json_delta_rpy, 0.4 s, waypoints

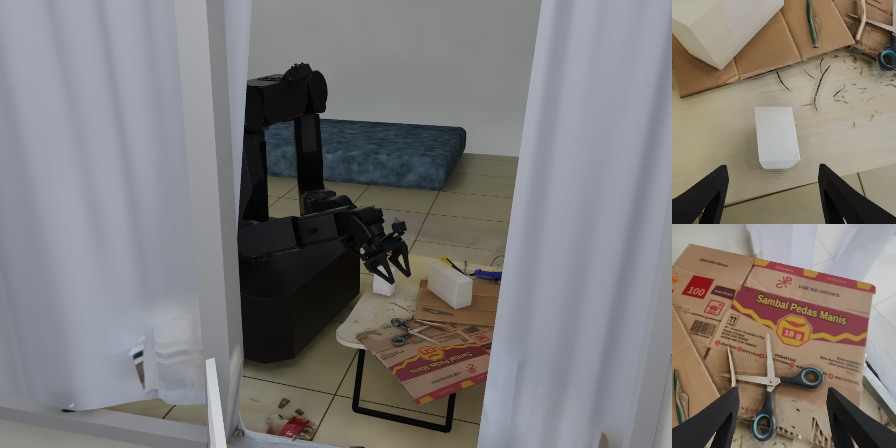R 636 -295 160, 69 -27 -67, -37 -93 0, 57. L 485 -88 109, 67 -6 -74, -8 -100 1, 58. Base. Camera 1122 -1673 827, -40 85 -34, 90 43 0

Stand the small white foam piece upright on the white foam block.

{"right": {"position": {"x": 0.1, "y": 0.0, "z": 0.0}, "rotation": {"roll": 0.0, "pitch": -0.1, "yaw": -0.1}, "grip": 0.58}, "left": {"position": {"x": 8.7, "y": -4.3, "z": -15.9}, "rotation": {"roll": 0.3, "pitch": -2.5, "yaw": 1.2}, "grip": 0.64}}
